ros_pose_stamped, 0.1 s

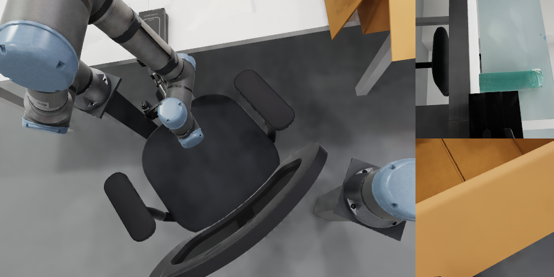R 376 -537 413, 45 -2 -89, -1 -100 2, 88. L 153 294 23, 61 80 0, 0 0 100, 13. Camera -162 -254 833, 17 30 -94, 40 -89 -21
right_pose: {position: {x: 0.3758, y: -0.5372, z: 0.4134}, orientation: {x: 0.973, y: -0.003, z: 0.230, w: 0.009}}
right_gripper: {position: 0.0876}
left_pose: {position: {x: 0.1535, y: 0.2936, z: 0.0234}, orientation: {x: 0.228, y: 0.670, z: 0.670, w: 0.225}}
left_gripper: {position: 0.0132}

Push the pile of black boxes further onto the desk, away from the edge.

left_pose: {position: {x: 0.1750, y: 0.3049, z: 0.0234}, orientation: {x: 0.228, y: 0.670, z: 0.670, w: 0.225}}
left_gripper: {position: 0.0138}
